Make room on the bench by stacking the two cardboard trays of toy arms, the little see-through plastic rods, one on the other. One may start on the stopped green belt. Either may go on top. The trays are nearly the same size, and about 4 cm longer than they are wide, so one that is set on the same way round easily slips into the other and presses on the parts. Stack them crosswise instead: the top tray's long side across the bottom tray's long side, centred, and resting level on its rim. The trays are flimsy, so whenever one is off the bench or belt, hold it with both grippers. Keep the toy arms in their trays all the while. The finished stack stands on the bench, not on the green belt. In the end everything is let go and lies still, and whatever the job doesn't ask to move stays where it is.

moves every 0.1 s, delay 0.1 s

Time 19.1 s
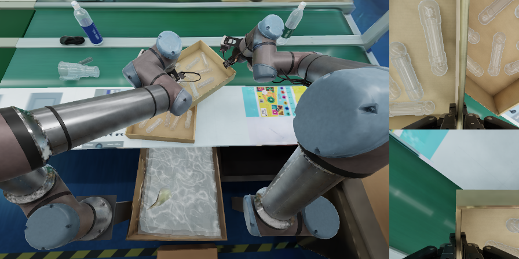C568 R536663396472590533424500435009 L456663375472590533424500435009

R486501497500493500492 L492502476500493500491
R486501497500493500492 L492502476500493500491
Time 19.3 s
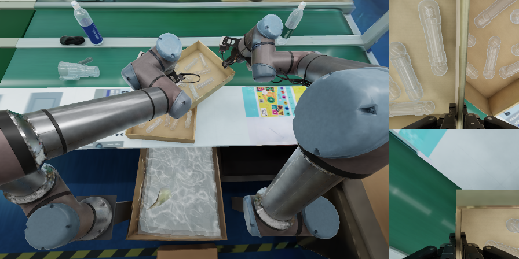C568 R534663396471590532426500433009 L455663372471590533426500433009

R489501498500494500492 L495502481500494500491
R489501498500494500492 L495501481500494500491
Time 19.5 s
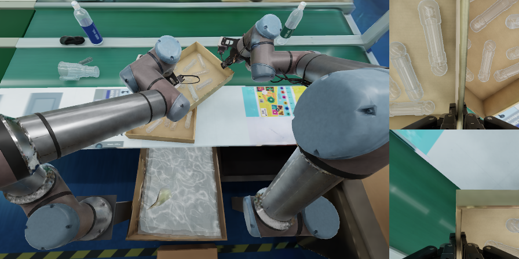C568 R533663395470590531428500431009 L454663369470590532428501431009

R488501498500494500492 L495501481500494500491
R487501498500494500492 L494501479500494500491
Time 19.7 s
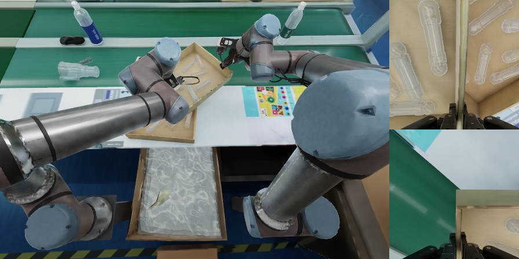C568 R531663395470590531429500429009 L454663367469590531430501429009

R486501497500493500492 L494501478500493500491
R485501497500493500492 L494501477499493500491
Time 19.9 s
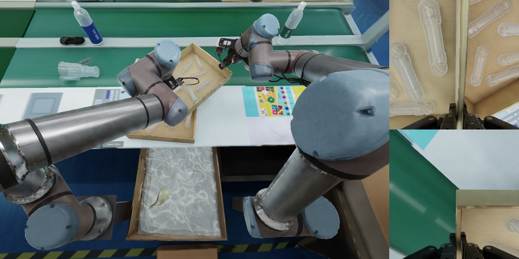C568 R530663394469590530431500428009 L453663364469590530431501427009

R485501497500493500492 L494502476499493500491
R485501497500493500492 L494502476499493500491
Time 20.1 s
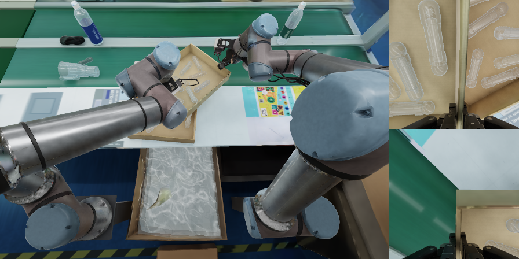C568 R528663394468590529433500426009 L452663362468590529434501425009

R484501497500493500492 L494502475500493500491
R488500498500494500492 L496502481500494500491
